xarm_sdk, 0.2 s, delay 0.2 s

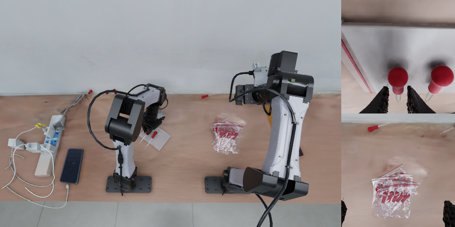R 274 -259 301, 46 2 -89, 1 -100 -2, 94. L 249 154 26, -34 24 -91, -59 -81 0, 21. Camera -105 28 859, 48 1 -88, 1 -100 -1
right.set_servo_cartesian([273.5, -258.6, 301.4, -179.0, -27.4, -0.2])
right.set_gripper_position(850)
left.set_servo_cartesian([249.3, 154.0, 25.8, 179.7, 24.6, -36.2])
left.set_gripper_position(189)

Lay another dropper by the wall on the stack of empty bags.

right.set_servo_cartesian([273.5, -258.6, 301.5, -179.0, -27.4, -0.2])
left.set_servo_cartesian([265.0, 162.8, 88.7, 184.5, 7.1, -29.6])
left.set_gripper_position(174)
